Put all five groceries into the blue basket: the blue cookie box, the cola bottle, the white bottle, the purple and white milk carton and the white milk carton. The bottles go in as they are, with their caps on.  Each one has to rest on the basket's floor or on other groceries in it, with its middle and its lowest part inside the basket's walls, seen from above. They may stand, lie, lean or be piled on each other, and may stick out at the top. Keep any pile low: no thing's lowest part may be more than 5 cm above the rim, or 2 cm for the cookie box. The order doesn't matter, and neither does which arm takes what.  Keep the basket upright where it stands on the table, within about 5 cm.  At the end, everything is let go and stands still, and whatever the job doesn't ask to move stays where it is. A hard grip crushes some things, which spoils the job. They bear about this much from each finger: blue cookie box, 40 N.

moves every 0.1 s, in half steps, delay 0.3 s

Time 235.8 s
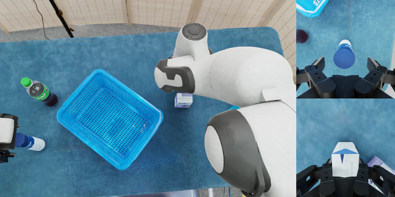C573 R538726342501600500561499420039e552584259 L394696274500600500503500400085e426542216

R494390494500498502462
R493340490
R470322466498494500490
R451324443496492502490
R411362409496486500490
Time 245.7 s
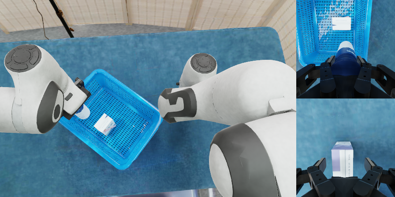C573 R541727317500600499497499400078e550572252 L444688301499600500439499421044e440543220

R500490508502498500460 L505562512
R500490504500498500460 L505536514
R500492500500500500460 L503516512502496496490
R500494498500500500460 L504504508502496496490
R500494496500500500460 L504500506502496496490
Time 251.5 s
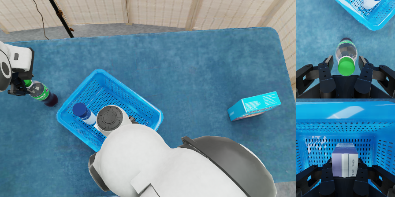C573 R481730283502600501440502420037e514572235 L401690323500600500503500400044e430554236

R498502496496500504530 L504470496500500500466
R500502496496500502524 L504440496500500500466
R502486498498500502510 L508382500500508500490
R502470498 L512324501500516500490
R502452496 L539306516500528502490
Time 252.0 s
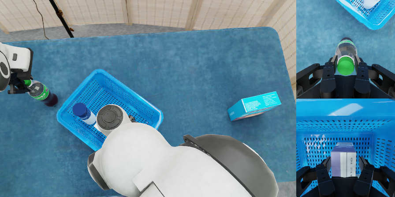C573 R480729283500600500439501421067e515572235 L401690323500600500503500400034e430553234

R504434494 L562310530500538504490
R516416493 L607352550500550504490
R531404492 L642398566498558506490
R576400494498494498500 L663434556498562508490
R616400501498488496500 L668454538498562508490
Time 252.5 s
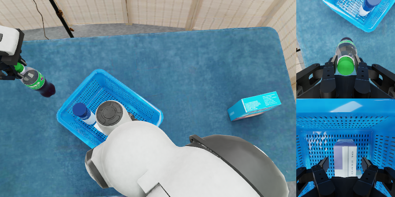C573 R479725284499600500439500421067e517569234 L407665327503600501489502401034e431546226

R664416508500478496500 L661462487498558508490
R696432511500470496500 L650464443497556510490
R712450510500460496500 L625478413497540510490
R714460510500454496500 L606488394497528510490
R704464510502450498500 L565506408500514508490
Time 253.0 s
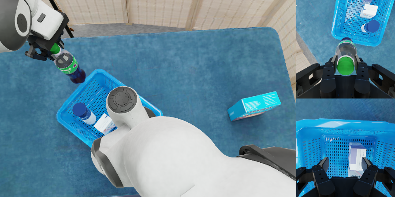C573 R495709289499600499446499416067e529557231 L444654333504600501449503414034e438544222

R694464509502446498500 L532522430504506508490
R686464511504444498500 L502516458506500508490
R684464511504444498500 L487504477506498508490
R682464511502444498518 L485490489504496508490
R680464510500444498518 L486478495504496508490
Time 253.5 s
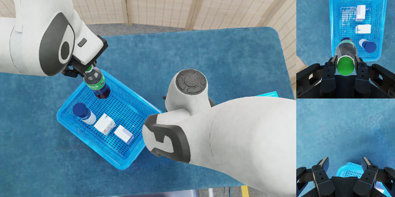C573 R531704295499600498471498404067e547550231 L461658320504600498438501421034e442541216

R680464510500448496518 L486476499504496508490
R679466516500452496505 L486476499504496508490
R677468522500458496500 L488478497504498506490
R677470528498462496500 L492484496
R667484530498474496500 L496492492
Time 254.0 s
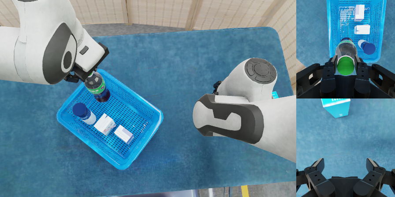C573 R571698301498600500506500400085e565547229 L460660319502600499439500421034e442541216

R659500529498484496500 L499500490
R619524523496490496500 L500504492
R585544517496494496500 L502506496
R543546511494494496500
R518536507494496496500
